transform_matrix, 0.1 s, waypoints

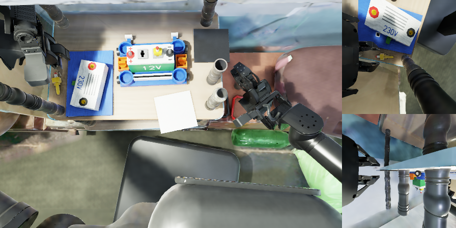R 450 -160 6, 76 65 0, 0 0 100, 28. L 392 445 66, -23 19 -95, -26 93 25, 38. Camera 168 55 730, 16 1 -99, 5 -100 0
right matrix: -0.648 -0.002 0.762 0.450 0.762 0.001 0.648 -0.160 -0.002 1.000 0.001 0.006; gripper: 0.028
left matrix: -0.938 -0.259 -0.230 0.392 -0.304 0.934 0.190 0.445 0.165 0.248 -0.955 0.066; gripper: 0.038

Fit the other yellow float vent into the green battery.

right matrix: -0.650 -0.002 0.760 0.449 0.759 0.009 0.650 -0.160 -0.008 1.000 -0.004 0.007
left matrix: -0.939 -0.256 -0.231 0.392 -0.301 0.935 0.187 0.444 0.168 0.245 -0.955 0.066
